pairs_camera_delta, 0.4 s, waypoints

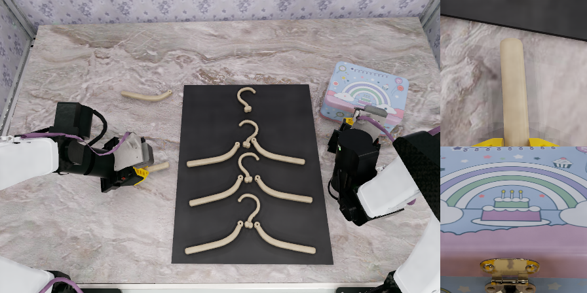R 313 -50 744, 38 -66 65, 92 33 -21, 17. L -174 53 735, 64 19 75, 21 89 -40, 11. Camera 704, -2 -44 -90

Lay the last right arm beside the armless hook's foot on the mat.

R: grip=-14 | L: position x=+38 y=-48 z=-13 rotation rx=+3.2 ry=+2.2 rz=+4.3 grip=-11
